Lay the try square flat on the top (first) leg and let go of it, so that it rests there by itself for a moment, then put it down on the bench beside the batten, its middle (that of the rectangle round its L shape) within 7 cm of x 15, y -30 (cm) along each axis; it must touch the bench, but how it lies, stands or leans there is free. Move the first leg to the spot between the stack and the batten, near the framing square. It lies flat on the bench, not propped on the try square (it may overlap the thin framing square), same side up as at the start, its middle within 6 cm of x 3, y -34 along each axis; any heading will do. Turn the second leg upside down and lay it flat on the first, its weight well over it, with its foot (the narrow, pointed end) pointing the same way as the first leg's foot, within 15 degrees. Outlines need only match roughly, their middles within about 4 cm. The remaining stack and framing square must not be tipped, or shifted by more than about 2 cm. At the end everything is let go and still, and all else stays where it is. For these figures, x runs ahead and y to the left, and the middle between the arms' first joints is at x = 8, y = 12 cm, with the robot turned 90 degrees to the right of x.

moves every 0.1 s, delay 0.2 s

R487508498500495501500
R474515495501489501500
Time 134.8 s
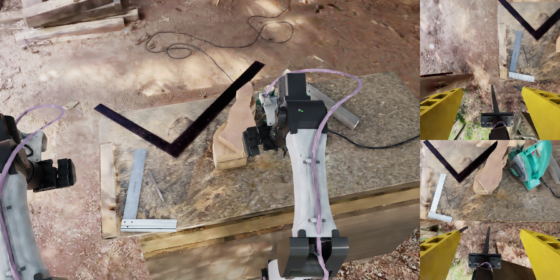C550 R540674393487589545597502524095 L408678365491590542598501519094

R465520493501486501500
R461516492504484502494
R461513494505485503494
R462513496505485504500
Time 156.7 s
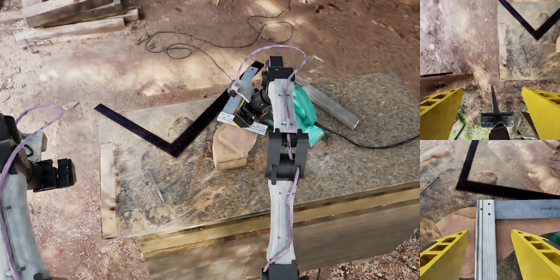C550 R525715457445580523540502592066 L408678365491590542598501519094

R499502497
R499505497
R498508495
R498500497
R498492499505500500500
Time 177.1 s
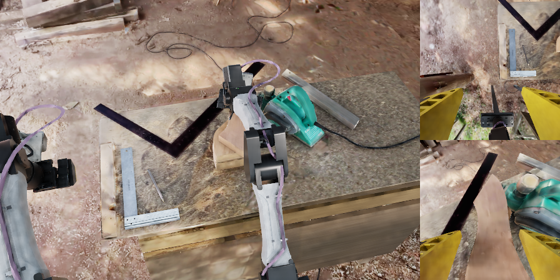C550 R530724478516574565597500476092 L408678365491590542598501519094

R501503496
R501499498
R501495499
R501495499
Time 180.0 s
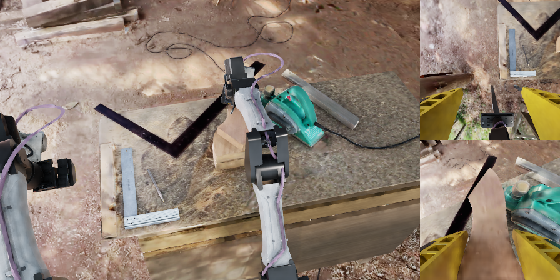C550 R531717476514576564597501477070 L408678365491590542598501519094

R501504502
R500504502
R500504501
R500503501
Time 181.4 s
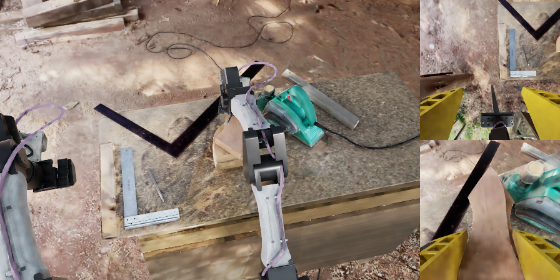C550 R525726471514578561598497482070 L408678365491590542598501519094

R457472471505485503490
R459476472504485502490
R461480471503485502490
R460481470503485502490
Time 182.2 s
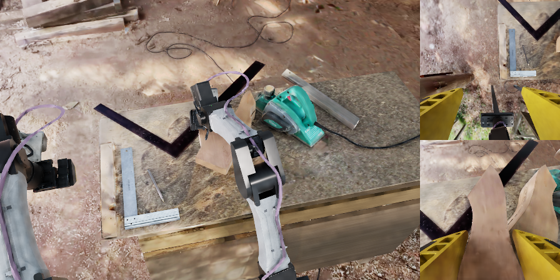C550 R501723456498577563600497506070 L408678365491590542598501519094

R462485468502486502490
R464494469502487502490
R466501470502487502490
R469506472502488503490
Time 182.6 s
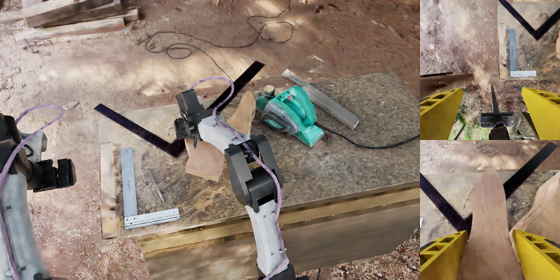C550 R489723448490577563598497519070 L408678365491590542598501519094

R476515478502492503490
R482518485502495503490
R487519490503497503490
R491516493503498503490
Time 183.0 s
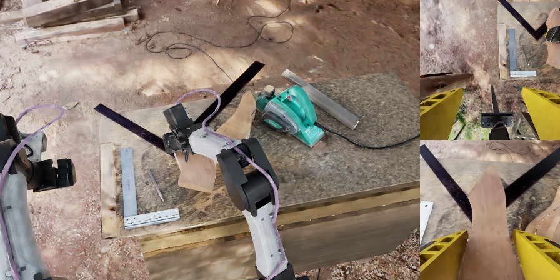C550 R480730440485577561596497528070 L408678365491590542598501519094

R495520495
R497523495
R498524495
R498523494
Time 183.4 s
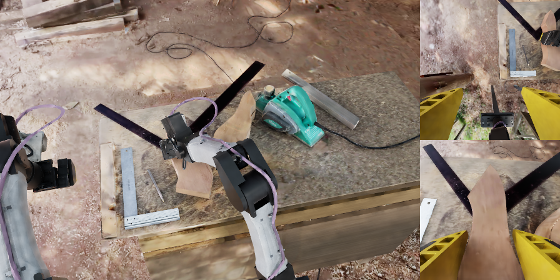C550 R478734439482575564596498529070 L408678365491590542598501519094

R499520493
R499517493
R499517493
R500517493
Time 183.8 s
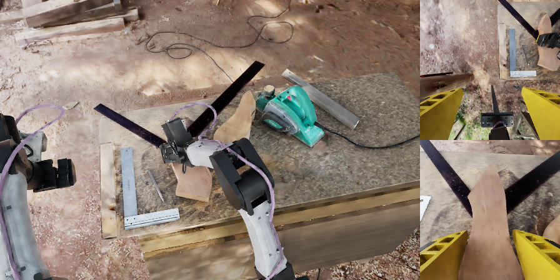C550 R477739439481574564596499529070 L408678365491590542598501519094

R500519492
R501517491
R501513491
R501510492
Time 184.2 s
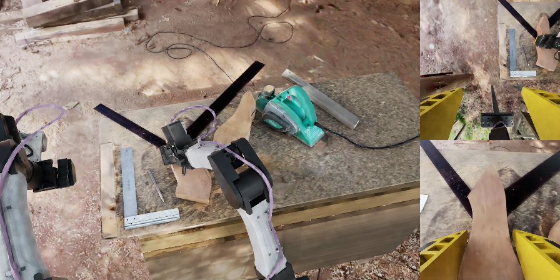C550 R477741439481574565596499529070 L408678365491590542598501519094

R501509492
R501509492
R501509492
R501509492497499499490
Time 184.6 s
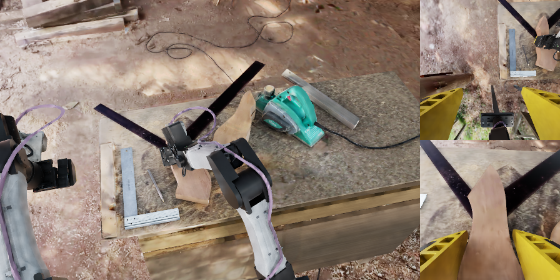C550 R477742439481574565596499529070 L408678365491590542598501519094

R501509492497499499490
R501506494
R501504497
hold
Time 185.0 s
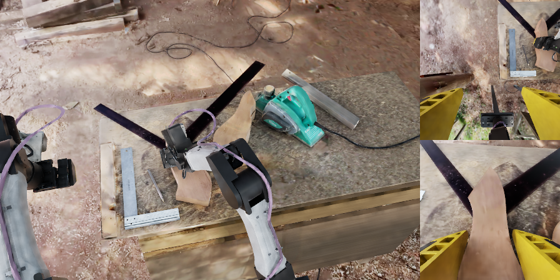C550 R477743438481574564595498530070 L408678365491590542598501519094

hold
hold
R500500499499500500525
R500500499499500500525
R500500499499500500522
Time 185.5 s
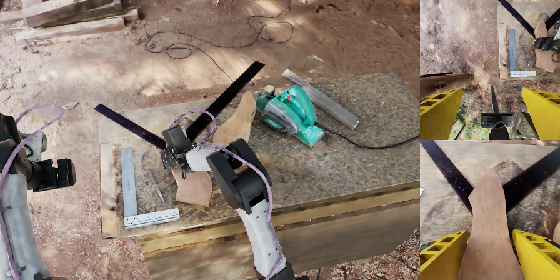C550 R477744438481575564595498530072 L408678365491590542598501519094

hold
hold
hold
hold
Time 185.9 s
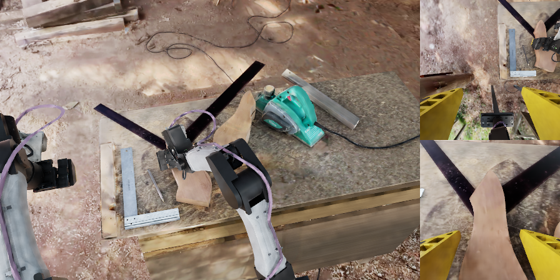C550 R477744437481575564595499530094 L408678365491590542598501519094

R500478500499502500500
R500455500499504500500
R512440508498510501500
R525432515499516501500
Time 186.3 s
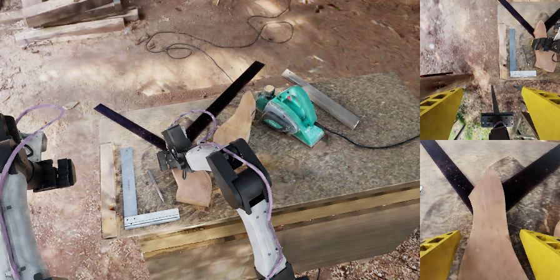C550 R477743437483577561596499529094 L408678365491590542598501519094

R538446519498519500500
R550468518495521498500
R554487515493520497500
R552496514493518497500
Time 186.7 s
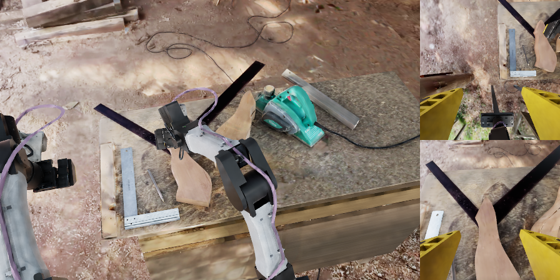C550 R479724443485575564598503519094 L408678365491590542598501519094

R548500517494515497500
R546503519494514497500
R534509514495510497500
R535513514494511497500
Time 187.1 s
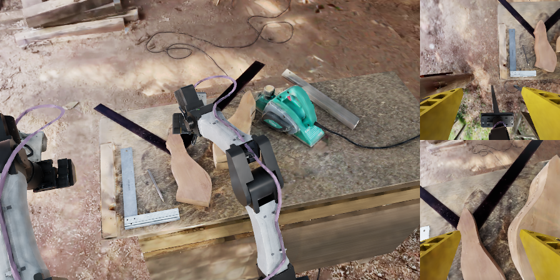C550 R494719449496578562600504501094 L408678365491590542598501519094

R536513514494511497500
R541510521494513497500
R534509515496511497500
R537510515495512497500
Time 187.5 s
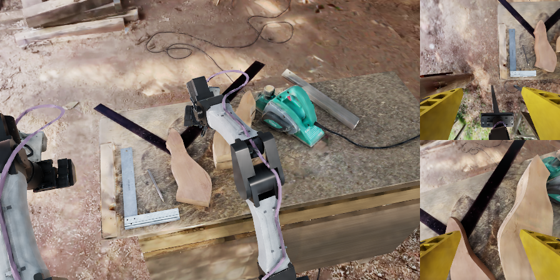C550 R503719454502580559600504491094 L408678365491590542598501519094

R538512514494512497500
R540511519494513497500
R535511513495511497500
R534513509494510497500
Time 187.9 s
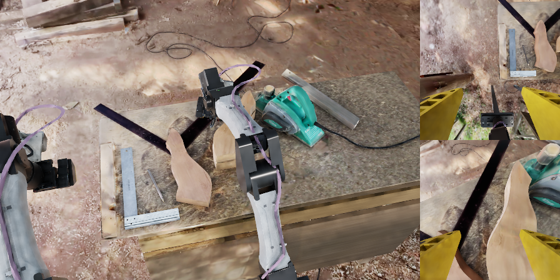C550 R513718461508582557598505480094 L408678365491590542598501519094

R529513506494509497500
R524511508495508497500
R523512506495507497500
R522512504495507497500
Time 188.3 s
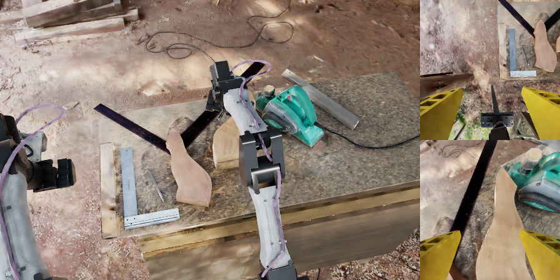C550 R521718466512583554596505471094 L408678365491590542598501519094

R520513502495506496500
R518513502496506496500
R517513502496505496500
R517512503496505497500
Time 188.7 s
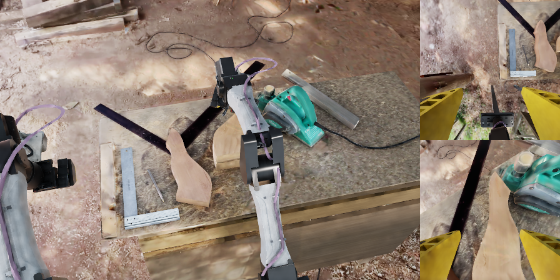C550 R525718468514584552594505467094 L408678365491590542598501519094

R518511504496505497500
R516512502496504497500
R513513499496504497500
R510513497496503497500
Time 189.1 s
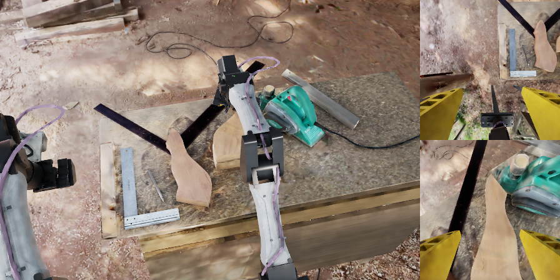C550 R528718470516584551593504464094 L408678365491590542598501519094

R508512498497502497500
R508512499497502497500
R508512500497502496500
R508511500498502497500
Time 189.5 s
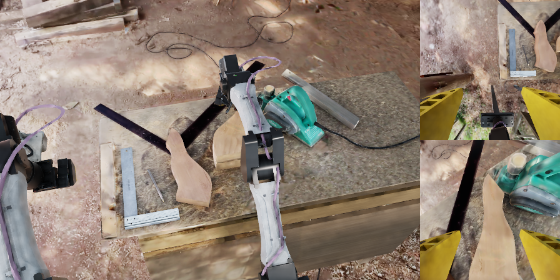C550 R529719469516585550593504463094 L408678365491590542598501519094

R506509500498501497500
R505503499
R503501499
hold
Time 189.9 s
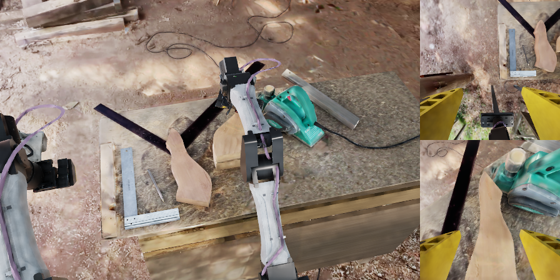C550 R530721469520585548592501461094 L408678365491590542598501519094

hold
R499502499
hold
hold
hold
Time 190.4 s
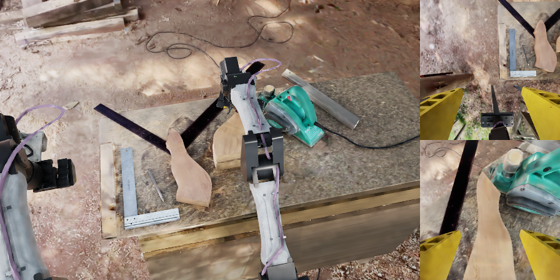C550 R531722469520585548592500461094 L408678365491590542598501519094

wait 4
R499506500
R499513499
R499515499
R498500503504500502500
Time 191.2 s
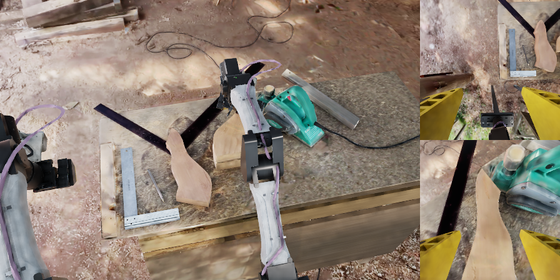C550 R531725468521586546592499461094 L408678365491590542598501519094

R497487508508500502500
R497481510509500503500
R498484507508500502500
R498483506507500502500
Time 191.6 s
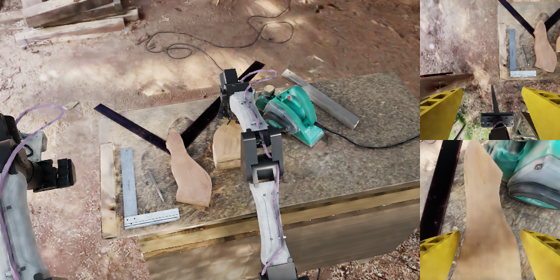C550 R531734467521588542592496462094 L408678365491590542598501519094

R498482506508500502500
R498480507508500502500
R498479506508500502500
R498476506507500502500
